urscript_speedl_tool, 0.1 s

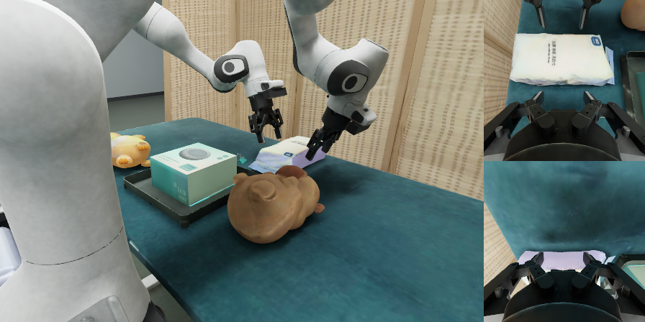R 229 305 799, -27 93 25, -70 -1 -71, 85. L 100 299 921, 26 93 -27, -70 -1 -72, 85. Camera 364, 0 38 92, 100 0 0

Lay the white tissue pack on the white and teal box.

speedl(in_tool([-0.054, -0.001, 0.042, 0.00, 0.00, 0.00]), a=5) # right
rq_move(0) # right
speedl(in_tool([0.053, 0.001, 0.041, 0.00, 0.00, 0.00]), a=5) # left
rq_move(0) # left
